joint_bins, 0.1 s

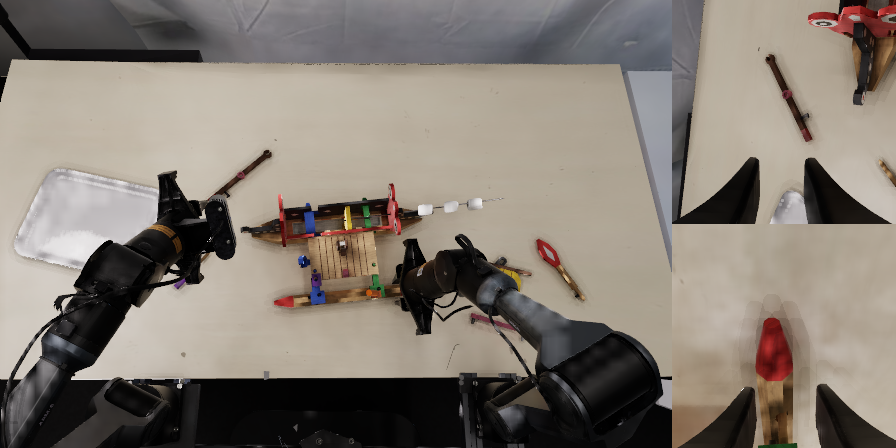R joints 28 91 -35 26 34 92, 200 -137 44, 5 26 -97, -99 -10 -8, 32. L joints -25 63 -49 11 41 53, 282 194 229, 63 -15 -76, -77 -16 -61, 21. Camera 7 2 933, 34 -2 -94, 0 -100 2

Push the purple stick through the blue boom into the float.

128 128 128 128 128 128 84 134 129 132 123 127 131 57
